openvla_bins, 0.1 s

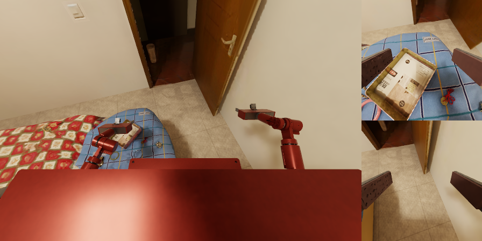R 424 -73 820, 2 -29 96, 100 -2 -2, 94. L -383 11 854, 1 -28 96, 100 -4 -2, 94. Base. Camera 913, -2 -52 -85

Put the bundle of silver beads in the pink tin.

128 131 133 128 128 128 255 128 131 133 128 128 128 255 128 128 128
